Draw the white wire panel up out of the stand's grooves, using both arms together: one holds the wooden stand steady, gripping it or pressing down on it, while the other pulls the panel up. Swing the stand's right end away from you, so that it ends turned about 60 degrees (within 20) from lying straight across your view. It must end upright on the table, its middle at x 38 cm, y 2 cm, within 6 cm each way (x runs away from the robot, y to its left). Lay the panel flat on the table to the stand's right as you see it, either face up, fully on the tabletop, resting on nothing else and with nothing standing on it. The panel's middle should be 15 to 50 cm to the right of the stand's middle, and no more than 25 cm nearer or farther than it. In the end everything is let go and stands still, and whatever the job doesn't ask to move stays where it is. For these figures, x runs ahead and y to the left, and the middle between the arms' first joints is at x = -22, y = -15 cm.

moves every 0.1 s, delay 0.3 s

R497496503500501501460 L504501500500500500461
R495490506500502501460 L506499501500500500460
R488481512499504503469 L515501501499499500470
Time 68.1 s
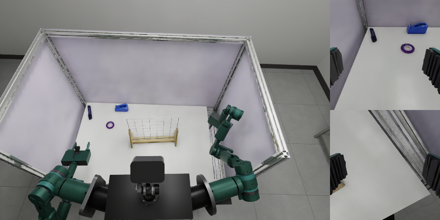C558 R602817402501600501576500435080e589790355 L371819379497540592600502502080e375793239

R481473517499506504481 L523502501498499499481
R473463522498508506492 L532504501497499499492e516506506
R467457525497509507500 L538505501496499499500e519506508
R462456525498510508500e468449526 L540506502496500500500
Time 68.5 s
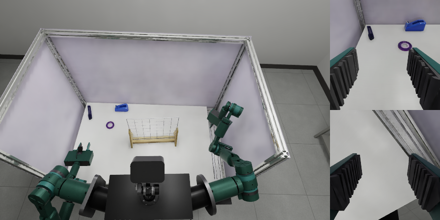C558 R599812405498600499573501431046e586784360 L377820379497542591600503502047e379794240

R459456524498511509500e465447521 L541507503496499499500
R455458521497512509500 L541508503496499499500e523506512
R453460517496512509500 L541508503496499499500e515507514
R449463513496512510500 L539509504495500500500
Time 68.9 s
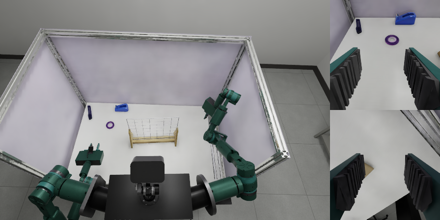C558 R583796415487599495562504421041e576766370 L394824379497548588600502502042e389797243

R447465510497512510500 L540509505495499499500
R444470504496512510500 L540509505495499499500
R442474500496513511500 L540510506495499499500e509511526
R441480494496513511500 L540512507494499499500e504514532
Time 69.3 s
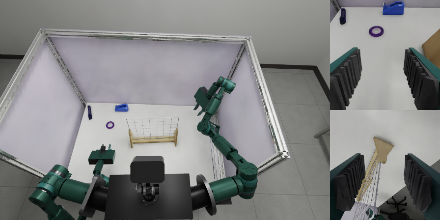C558 R565782420474596492547505412041e565748374 L410828380497554584600502502042e398799248

R440485490496513510500 L539512508494500500500
R441490485496512510500 L538512510494499499500
R443494482496511510500e470509475 L537513511494499498500e508511541
R453498483497509508500e479518479 L530511510495499499500e505509537
